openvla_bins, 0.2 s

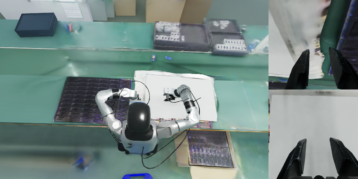R 219 60 1098, -60 34 73, 7 -88 47, 37. L 7 70 1131, 11 23 97, -99 -6 13, 28. Camera 1089, 0 -46 -89

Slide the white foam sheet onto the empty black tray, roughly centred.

128 128 128 128 128 128 113 131 130 136 128 130 133 88
